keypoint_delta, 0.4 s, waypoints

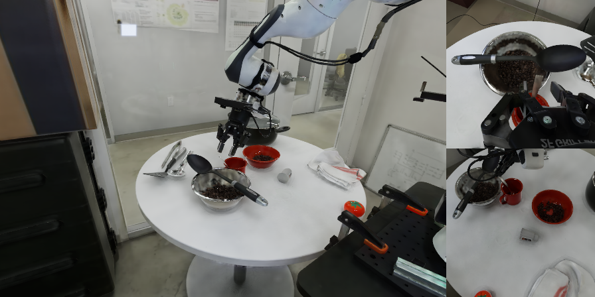R 12 379 749, -37 82 -44, -77 0 64, 48. Camera 520, 0 44 90, 100 -1 0

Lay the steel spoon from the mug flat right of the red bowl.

R494537485480496503496498507
